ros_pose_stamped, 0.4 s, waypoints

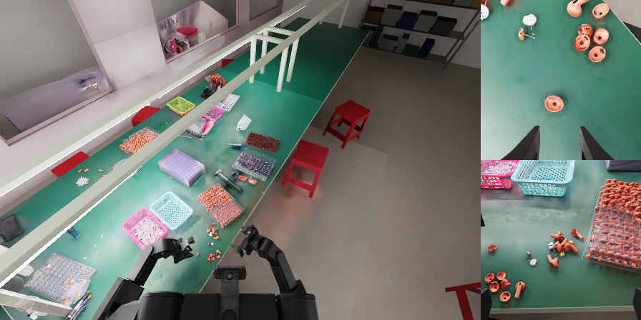R 352 -21 161, 48 77 -42, 85 -53 -1, 99. L 306 221 59, 14 -56 -82, -94 -34 8, 27. Camera -76 -22 1215, 66 -1 -75, 1 -100 1
right_pose: {position: {x: 0.3520, y: -0.0214, z: 0.1615}, orientation: {x: -0.740, y: -0.404, z: -0.468, w: 0.264}}
right_gripper: {position: 0.0995}
left_pose: {position: {x: 0.3058, y: 0.2213, z: 0.0593}, orientation: {x: 0.788, y: -0.537, z: 0.223, w: 0.202}}
left_gripper: {position: 0.0269}

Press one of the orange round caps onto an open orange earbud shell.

right_pose: {position: {x: 0.3520, y: -0.0214, z: 0.1614}, orientation: {x: -0.740, y: -0.404, z: -0.468, w: 0.264}}
right_gripper: {position: 0.0993}
left_pose: {position: {x: 0.3140, y: 0.2108, z: 0.0375}, orientation: {x: 0.790, y: -0.538, z: 0.220, w: 0.198}}
left_gripper: {position: 0.0276}
